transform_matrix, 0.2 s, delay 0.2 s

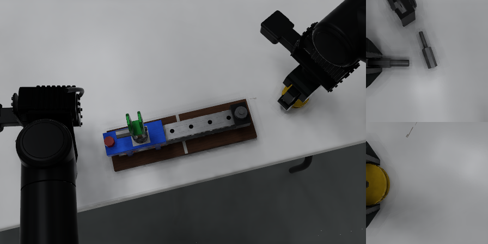R 458 -220 9, 0 0 -100, 51 -86 0, 56. L 454 275 18, 2 17 -98, 99 -11 0, 14. Camera 212 70 825, 27 -5 -96, -19 -98 0
right matrix: 0.860 0.510 -0.004 0.458 0.510 -0.860 0.000 -0.220 -0.003 -0.002 -1.000 0.009; gripper: 0.056
left matrix: 0.111 0.994 0.020 0.454 0.978 -0.113 0.174 0.275 0.175 0.000 -0.985 0.018; gripper: 0.014

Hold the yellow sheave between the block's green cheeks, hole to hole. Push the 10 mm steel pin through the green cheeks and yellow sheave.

right matrix: 0.858 0.513 -0.003 0.456 0.513 -0.858 0.007 -0.218 0.001 -0.007 -1.000 0.039; gripper: 0.015
left matrix: 0.120 0.993 0.022 0.454 0.977 -0.122 0.177 0.275 0.178 0.000 -0.984 0.048; gripper: 0.000
